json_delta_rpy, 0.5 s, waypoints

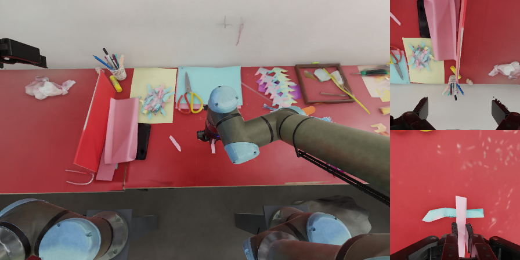R 329 -67 36, 0 0 -100, 7 -100 0, 13. L 371 377 438, 49 0 -87, 0 100 0, 87. Camera 70 14 758, 39 -1 -92, -2 -100 1

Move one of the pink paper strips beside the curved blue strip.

{"right": {"position": {"x": 0.0, "y": 0.4, "z": -18.7}}}
